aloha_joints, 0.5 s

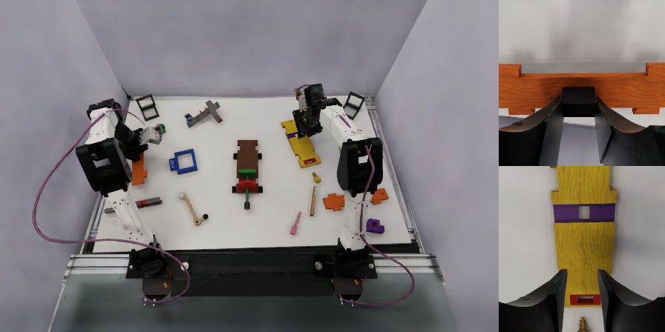R joints 11 123 104 -44 -2 -6, 485 -212 83, 45 13 -88, 29 -96 1, 35. L joints 19 128 110 -75 15 99, 406 442 63, 5 -25 -97, -98 -20 0, 34. Camera -184 -1 961, 51 1 -86, 0 -100 -1
[0.339, 2.230, 1.928, -1.313, 0.261, 1.719, 0.36, 0.192, 2.141, 1.808, -0.762, -0.040, -0.100, 0.37]

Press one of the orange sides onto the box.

[0.167, 2.128, 1.987, -1.408, 0.238, 1.467, 0.00, 0.192, 2.141, 1.808, -0.761, -0.040, -0.100, 0.38]
